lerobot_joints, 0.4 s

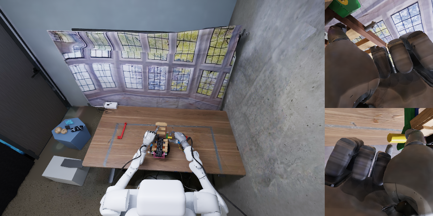R joints -64 -31 -15 -121 -35 -11 17, 535 -71 152, 25 54 -80, -97 19 -18, 37, tips -56 -145 233, -51 -190 233, -23 -147 130, -4 -151 127, 16 -156 123. L joints 59 25 27 -97 80 5 39, 570 48 200, 86 -25 -44, 45 1 89, 62, tips -75 131 225, -77 209 224, -30 149 127, -9 149 125, 11 154 120. Camera -87 5 1293, 65 0 -76, 2 -100 1
{"right_j1.pos": -64.3, "right_j2.pos": -31.2, "right_j3.pos": -15.2, "right_j4.pos": -121.4, "right_j5.pos": -35.1, "right_j6.pos": -11.3, "right_j7.pos": 17.2, "right_grip.pos": 39, "right_thumb_x.pos": -55.5, "right_thumb_y.pos": -144.8, "right_thumb_z.pos": 233.1, "right_index_x.pos": -51.4, "right_index_y.pos": -190.1, "right_index_z.pos": 233.0, "right_middle_x.pos": -22.7, "right_middle_y.pos": -147.1, "right_middle_z.pos": 130.1, "right_ring_x.pos": -4.3, "right_ring_y.pos": -151.2, "right_ring_z.pos": 127.4, "right_little_x.pos": 15.7, "right_little_y.pos": -155.9, "right_little_z.pos": 123.4, "left_j1.pos": 58.7, "left_j2.pos": 24.7, "left_j3.pos": 26.9, "left_j4.pos": -97.3, "left_j5.pos": 79.8, "left_j6.pos": 4.9, "left_j7.pos": 39.0, "left_grip.pos": 65, "left_thumb_x.pos": -74.9, "left_thumb_y.pos": 131.3, "left_thumb_z.pos": 224.7, "left_index_x.pos": -76.9, "left_index_y.pos": 208.8, "left_index_z.pos": 224.3, "left_middle_x.pos": -30.1, "left_middle_y.pos": 148.9, "left_middle_z.pos": 127.2, "left_ring_x.pos": -9.2, "left_ring_y.pos": 149.2, "left_ring_z.pos": 124.9, "left_little_x.pos": 10.5, "left_little_y.pos": 154.3, "left_little_z.pos": 120.2}

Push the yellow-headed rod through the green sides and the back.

{"right_j1.pos": -64.3, "right_j2.pos": -31.2, "right_j3.pos": -15.2, "right_j4.pos": -121.4, "right_j5.pos": -35.1, "right_j6.pos": -11.3, "right_j7.pos": 17.2, "right_grip.pos": 42, "right_thumb_x.pos": -55.5, "right_thumb_y.pos": -144.8, "right_thumb_z.pos": 233.1, "right_index_x.pos": -51.4, "right_index_y.pos": -190.0, "right_index_z.pos": 233.0, "right_middle_x.pos": -22.7, "right_middle_y.pos": -147.1, "right_middle_z.pos": 130.1, "right_ring_x.pos": -4.2, "right_ring_y.pos": -151.2, "right_ring_z.pos": 127.5, "right_little_x.pos": 15.7, "right_little_y.pos": -155.9, "right_little_z.pos": 123.4, "left_j1.pos": 59.1, "left_j2.pos": 25.7, "left_j3.pos": 25.9, "left_j4.pos": -101.1, "left_j5.pos": 77.4, "left_j6.pos": 3.9, "left_j7.pos": 30.9, "left_grip.pos": 21, "left_thumb_x.pos": -75.1, "left_thumb_y.pos": 131.0, "left_thumb_z.pos": 224.7, "left_index_x.pos": -76.6, "left_index_y.pos": 208.2, "left_index_z.pos": 224.3, "left_middle_x.pos": -30.1, "left_middle_y.pos": 148.9, "left_middle_z.pos": 127.2, "left_ring_x.pos": -9.2, "left_ring_y.pos": 149.2, "left_ring_z.pos": 124.9, "left_little_x.pos": 10.5, "left_little_y.pos": 154.3, "left_little_z.pos": 120.2}
